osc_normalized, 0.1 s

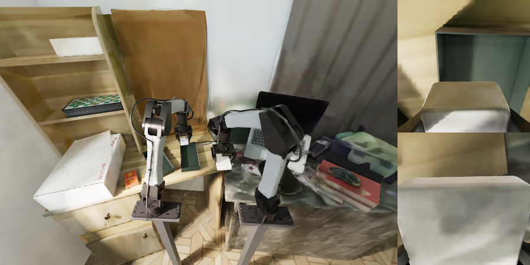R 227 -67 89, -1 -1 -100, 10 -99 1, 72. L 388 156 88, -1 0 -100, 24 -97 0, 49. Camera -323 7 652, 82 7 -57, 6 -100 -3

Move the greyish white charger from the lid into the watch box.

[0.000, -0.006, -0.002, 0.007, 0.001, -0.004, -0.33, 0.002, -0.004, -0.024, -0.001, 0.005, -0.005, 0.12]
